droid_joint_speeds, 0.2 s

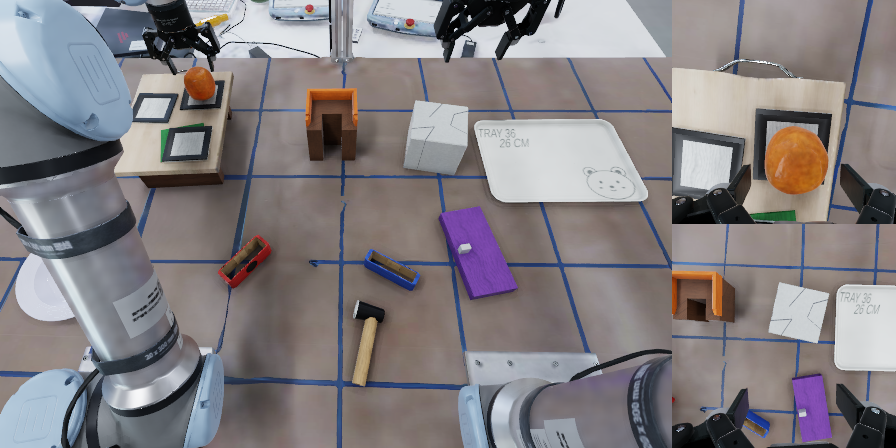R joints 92 -90 88 -96 -89 -2, 528 -211 358, 11 2 -99, 8 -100 -1, 82. L joints -81 -122 -71 -78 91 0, 723 354 184, 0 0 -100, 15 -99 0, 82. Camera 4 -2 725, 49 2 -87, 2 -100 -1

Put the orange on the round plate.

[0.00, 0.00, 0.00, 0.00, 0.00, 0.00, 0.00, 0.00, -0.03, -0.09, 0.12, 0.00, 0.00, 0.00]
